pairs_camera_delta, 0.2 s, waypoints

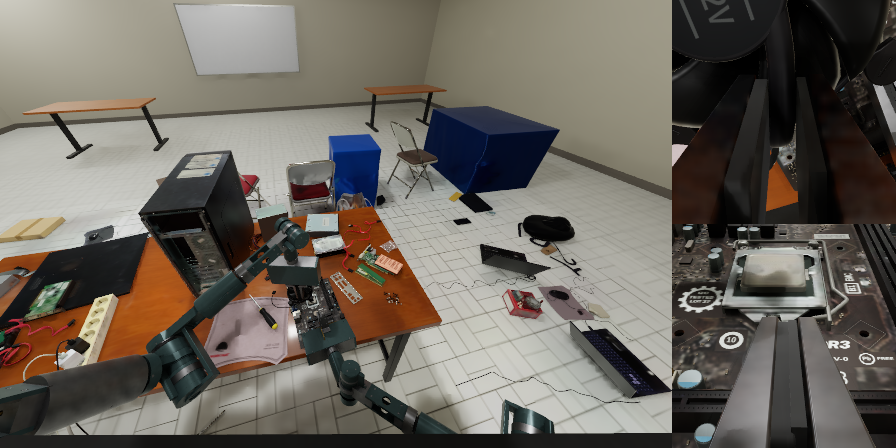R -59 326 805, -32 -30 90, 94 -21 26, 0. L -119 231 762, 6 80 60, 99 2 -11, 6. Base. Camera 790, -1 -78 -63

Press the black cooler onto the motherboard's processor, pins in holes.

R: position x=+0 y=+2 z=+1 rotation rx=-1.0 ry=+0.2 rz=+0.1 | L: position x=+34 y=-6 z=+5 rotation rx=+0.0 ry=-5.1 rz=-1.9 grip=-6 | base forward=+0 left=+0 turn_left=+0.1
